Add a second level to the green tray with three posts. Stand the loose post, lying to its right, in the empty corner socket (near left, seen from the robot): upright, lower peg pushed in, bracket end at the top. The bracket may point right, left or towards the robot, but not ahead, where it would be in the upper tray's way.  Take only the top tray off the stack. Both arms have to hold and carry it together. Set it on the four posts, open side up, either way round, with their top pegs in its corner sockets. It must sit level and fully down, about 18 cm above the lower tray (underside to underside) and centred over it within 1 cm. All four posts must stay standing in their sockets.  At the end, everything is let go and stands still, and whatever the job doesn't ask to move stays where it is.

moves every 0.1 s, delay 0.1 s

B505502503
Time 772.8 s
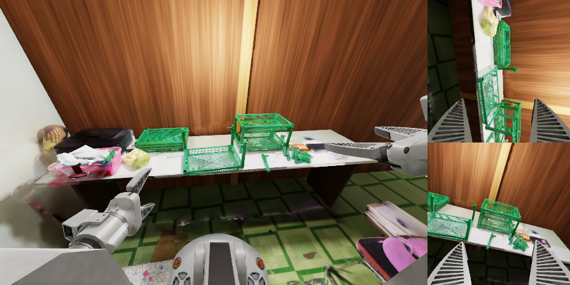C530 R589548337499538592596473512119e619564213 L446598343503532595497405532119e454563178 E500530

B509504503
B514505503
B518507504
B520508504
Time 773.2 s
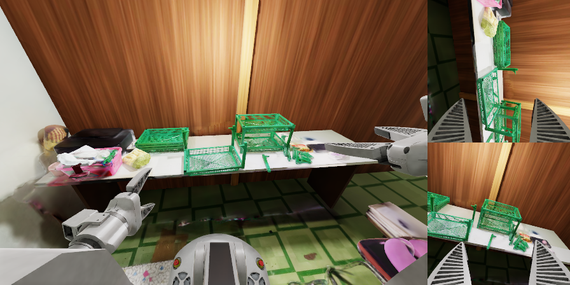C530 R589548337499538592596473512119e619564213 L446598343503532595497405532119e454563178 E500530

B520508504
B520509504
B520509504
B520509504
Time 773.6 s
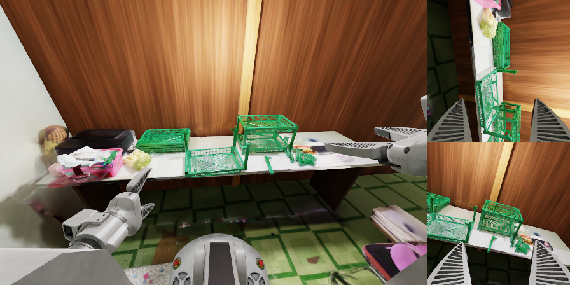C530 R589548337499538592596473512119e619564213 L446598343503532595497405532119e454563178 E500530

B521509504
B521509504
B521509504
B521508504
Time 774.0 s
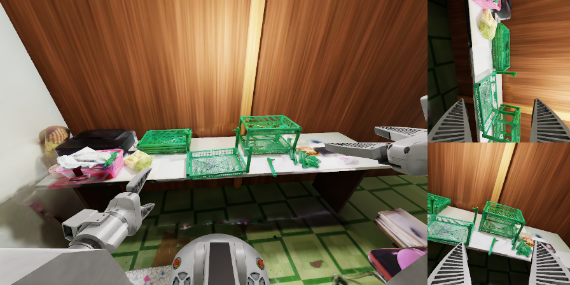C530 R589548337499538592596473512119e619565213 L446598343503532595497405532119e454563178 E500530

B520508505
B520508505
B520509504
B520509504
